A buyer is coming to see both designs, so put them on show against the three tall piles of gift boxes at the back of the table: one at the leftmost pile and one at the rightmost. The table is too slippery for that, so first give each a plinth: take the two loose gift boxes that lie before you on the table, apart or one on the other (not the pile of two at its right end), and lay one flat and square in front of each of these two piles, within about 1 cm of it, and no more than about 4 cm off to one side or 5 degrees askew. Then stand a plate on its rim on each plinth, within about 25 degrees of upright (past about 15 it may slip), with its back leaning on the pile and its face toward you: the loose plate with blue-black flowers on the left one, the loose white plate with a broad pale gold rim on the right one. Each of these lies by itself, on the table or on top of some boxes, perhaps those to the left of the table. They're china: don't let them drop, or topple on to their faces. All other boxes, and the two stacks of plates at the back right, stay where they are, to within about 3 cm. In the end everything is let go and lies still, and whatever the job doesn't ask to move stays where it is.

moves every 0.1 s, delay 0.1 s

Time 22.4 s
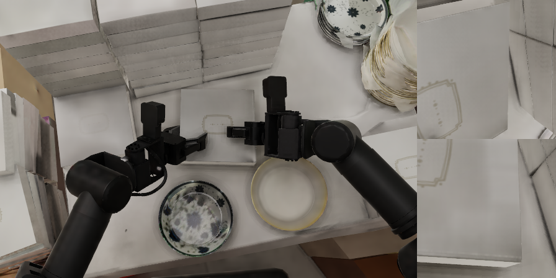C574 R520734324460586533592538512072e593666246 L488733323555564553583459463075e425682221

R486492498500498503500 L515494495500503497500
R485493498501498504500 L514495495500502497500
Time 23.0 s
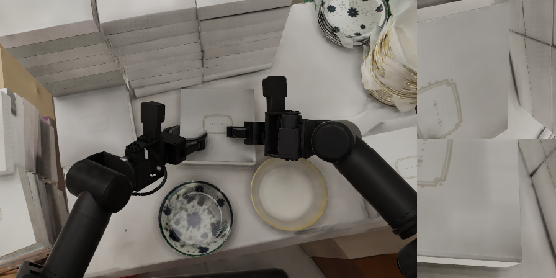C574 R520734324460586533592538512072e593665246 L488733323555564553583459463075e425682221

R485493497500498504500 L514495495500502497500
R485493498500498504500 L514495495500503497500
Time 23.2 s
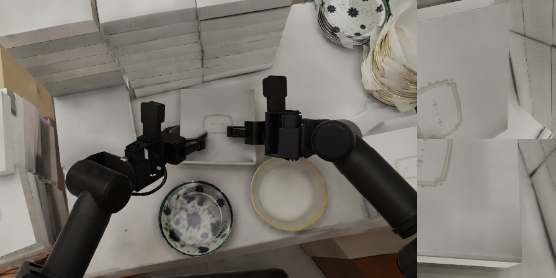C574 R520734324460586532592538512072e593665247 L488733323555564553583459463075e425682221

R485493498500498503500 L514494495500503497500
R490493501501497503500 L519494497500501497500
R495493504501495504500 L524494499500500497500
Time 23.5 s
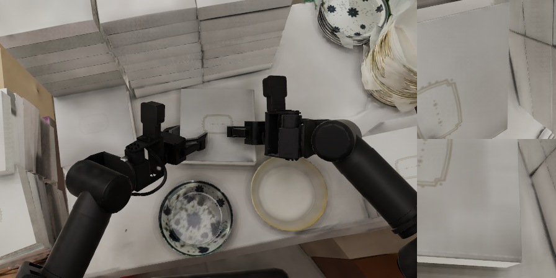C574 R520734324460586532592538513072e593665247 L488733323555564554584459463075e425683221

R506493512500492503500 L537494503500497496500
R514493519500489503500 L545493507500494497500
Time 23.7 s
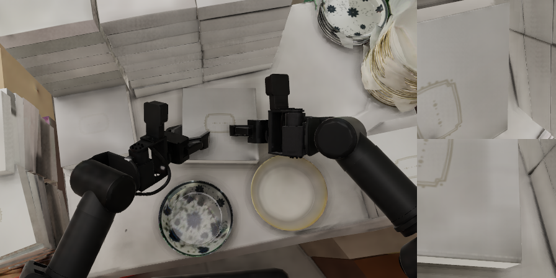C574 R521734325459585532591538514072e593664247 L490734324554564554584459465076e426683221

R520492525501488503500 L552491509501492496500
R521493526500488503500 L553490510501492496500
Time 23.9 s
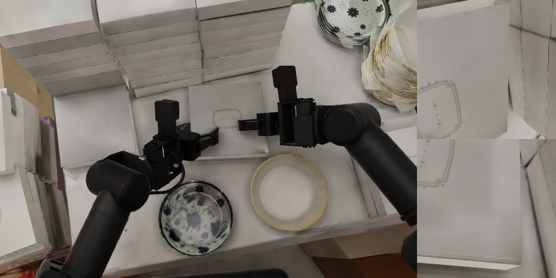C574 R529735330456585528589539523072e593659252 L497734327549565559587460472076e434685222

R515495524500491502500 L548493511500494496500e529497513
R509497523500493502500 L542495512501497496500e521492518
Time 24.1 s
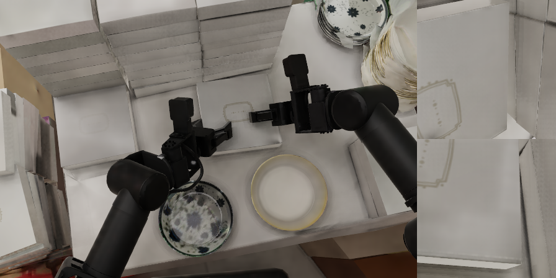C574 R534735335454585525588539528072e592655256 L503734329545564562588459477076e441685223

R498500517500494503500 L530498512
R491501515500497502500 L524499510501501498500
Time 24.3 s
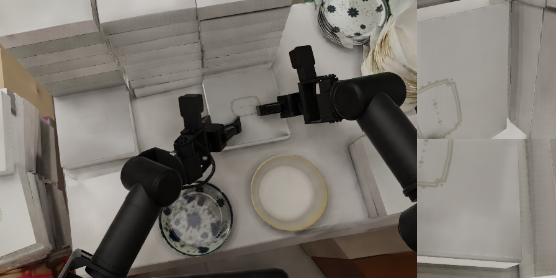C574 R540736340453585523586539532072e587651261 L509735333543564564589458482076e444684227

R485501511500498503500 L518499509
R483500510501498503500 L516497507501502497500e501491516
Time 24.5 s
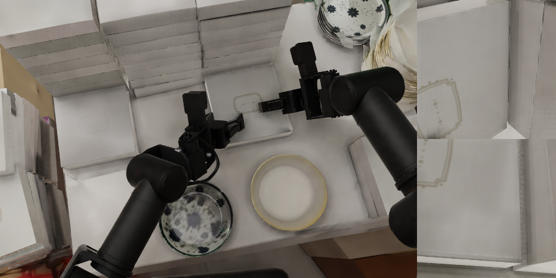C574 R541737342454586522586538532072e584650263 L510736335542564564589459482076e446683229

R493500508501500502500 L507500506500502498500e494491515
R502501506500501500500 L497505505500501502500
